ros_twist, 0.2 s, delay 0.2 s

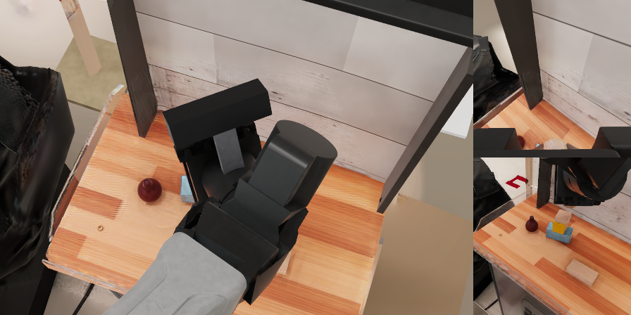R 326 13 127, 66 57 -50, 65 -76 0, 27. Camera 70 -104 788, 37 13 -92, 32 -95 0

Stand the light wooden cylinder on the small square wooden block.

twist: {linear: {x: 0.001, y: 0.008, z: -0.027}, angular: {x: 0.01, y: 0.00, z: 0.01}}
gripper: {position: 0.022}
